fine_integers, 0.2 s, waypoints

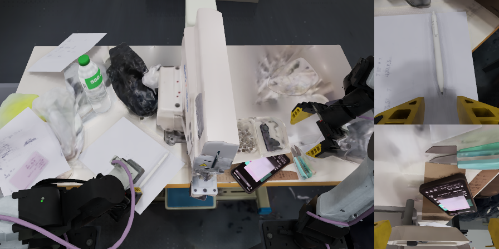R 240 -340 88, -9 51 -86, -98 -17 0, 94. L 121 123 60, 52 -44 -73, -66 -75 -2, 30. Camera -90 0 706, 52 -3 -85, -4 -100 2
24005,-34035,8815,-20939,17597,5849,9377,12148,12332,5959,25435,-9645,10052,2985

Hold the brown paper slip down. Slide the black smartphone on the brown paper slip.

24018,-34039,8812,-20939,17597,5849,9437,12289,12087,6204,25355,-9335,10234,2956
